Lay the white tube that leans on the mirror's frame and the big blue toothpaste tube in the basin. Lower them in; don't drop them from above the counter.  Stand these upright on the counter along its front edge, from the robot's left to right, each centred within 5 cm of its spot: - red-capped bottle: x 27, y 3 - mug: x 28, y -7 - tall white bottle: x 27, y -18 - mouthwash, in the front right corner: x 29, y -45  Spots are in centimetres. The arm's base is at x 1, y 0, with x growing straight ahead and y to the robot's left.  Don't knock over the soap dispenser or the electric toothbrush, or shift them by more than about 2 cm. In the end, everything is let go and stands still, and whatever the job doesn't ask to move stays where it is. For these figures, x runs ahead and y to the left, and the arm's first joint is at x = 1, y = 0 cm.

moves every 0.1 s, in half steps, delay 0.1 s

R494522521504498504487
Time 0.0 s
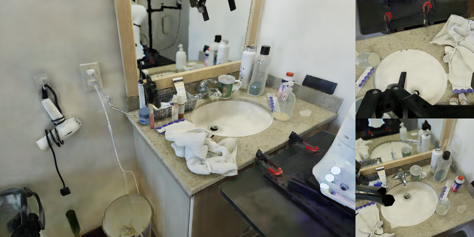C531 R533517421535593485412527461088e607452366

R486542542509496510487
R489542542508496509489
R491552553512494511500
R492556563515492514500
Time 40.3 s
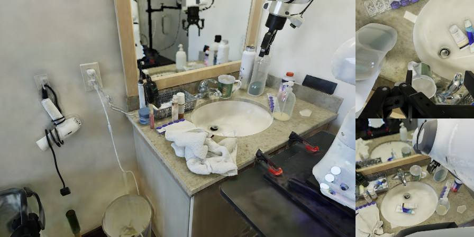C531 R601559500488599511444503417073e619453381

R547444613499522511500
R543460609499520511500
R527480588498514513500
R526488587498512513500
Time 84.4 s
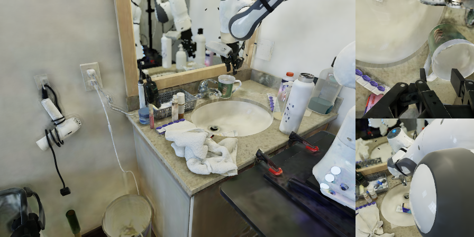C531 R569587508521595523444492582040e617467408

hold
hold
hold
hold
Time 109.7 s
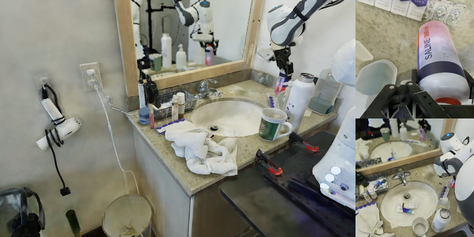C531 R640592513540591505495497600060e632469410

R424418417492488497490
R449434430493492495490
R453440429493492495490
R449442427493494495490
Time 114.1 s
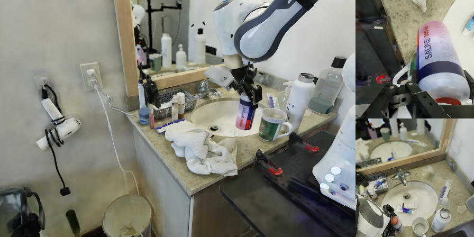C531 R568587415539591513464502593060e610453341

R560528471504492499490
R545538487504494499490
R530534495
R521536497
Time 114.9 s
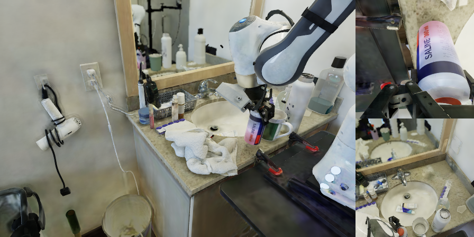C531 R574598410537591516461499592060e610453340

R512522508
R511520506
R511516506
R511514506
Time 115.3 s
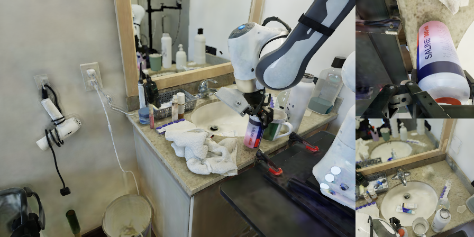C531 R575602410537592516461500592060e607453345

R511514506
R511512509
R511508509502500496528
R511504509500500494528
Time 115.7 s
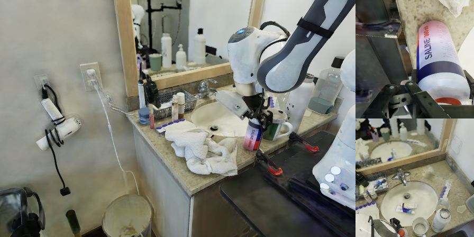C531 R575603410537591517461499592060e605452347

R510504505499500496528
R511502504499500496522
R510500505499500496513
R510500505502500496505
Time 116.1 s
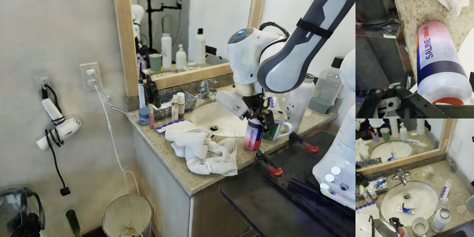C531 R575604410537592516461499592088e605452348

R510500505
R511500504
R512500505
R512500505
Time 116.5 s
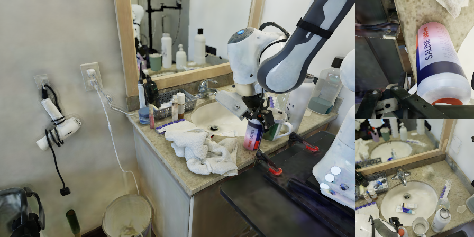C531 R574604410537592517461499592088e605452348

R512500505
R512500505
R512500505
R511498504
R510498502
R507498502
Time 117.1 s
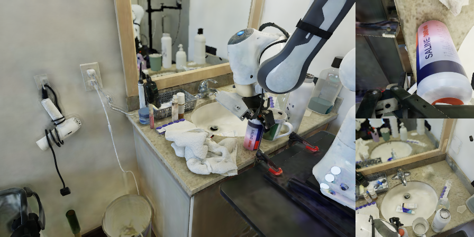C531 R575604411537591517461499592088e604452348

R507498502
R507498502
R506498500
R506498500
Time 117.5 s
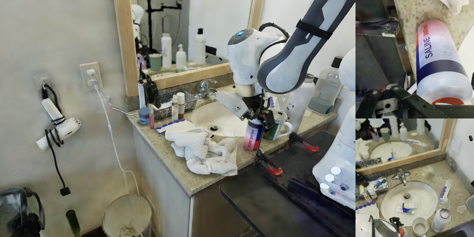C531 R576604411538591517461499592088e604452348

R506496500
R506496500
R506496500
R506496500
R506496500
R506496500
R506496500
R506496500
R504496502
R503496500
R501498501
Re503498503
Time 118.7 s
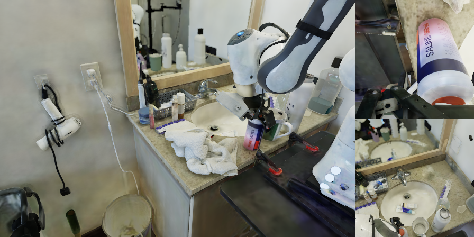C531 R576604411538591517461499592088e605452347

hold
R492476497
R481454493
R465422488
R453398486
R449386484
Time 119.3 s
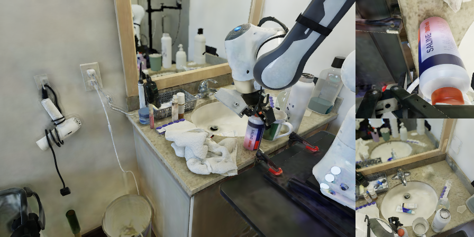C531 R573597409540590516463500593088e608453341

R449384481
R457402482
R467420484496498504500
R478452487493498504500
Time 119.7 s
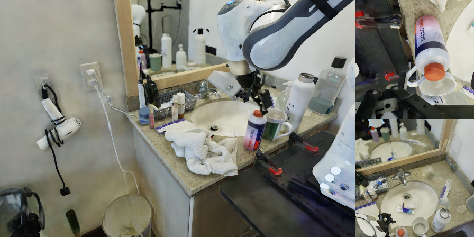C531 R567582407541589519462497592088e615455331

R486474491493498504500
R491490490491498505500
R492496488491498505500
R492498488491498505500
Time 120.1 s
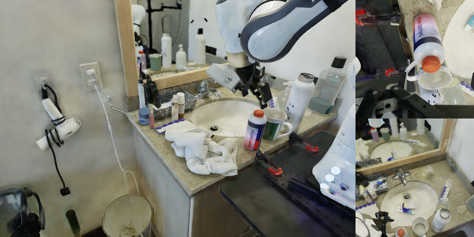C531 R566579408540589519462497592088e617456328

R492498488493498504500
R492498488493498504500
R492498488493498504500
R492498488493498504500
R492498488493498504500
R495496491494498502500
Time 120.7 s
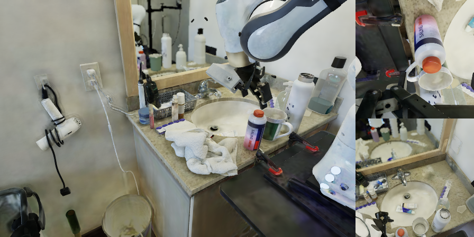C531 R566579407540590518461498592088e617456328

R496496496
R496496498
R497498500
hold
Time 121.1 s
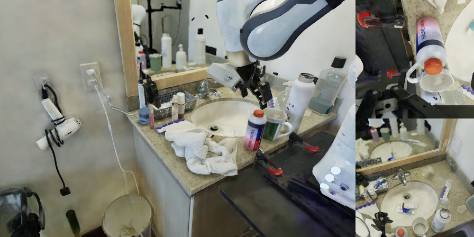C531 R566579406539590517461499592088e618456328

hold
hold
hold
hold
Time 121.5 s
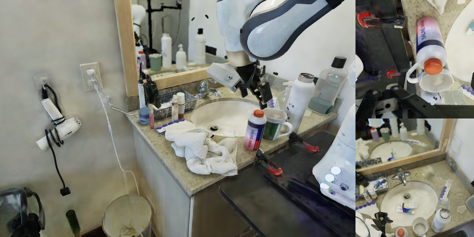C531 R565579406539590517461499592088e618456328

hold
hold
hold
hold
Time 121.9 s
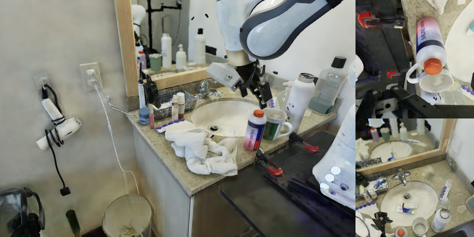C531 R565579406539591517461500592088e618456328

hold
hold
hold
hold
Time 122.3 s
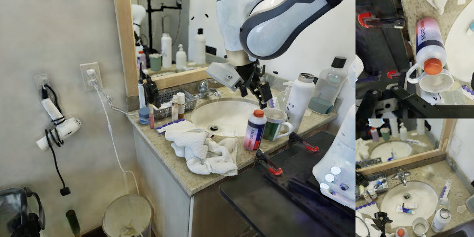C531 R565579406539591517461500592088e618456328

done
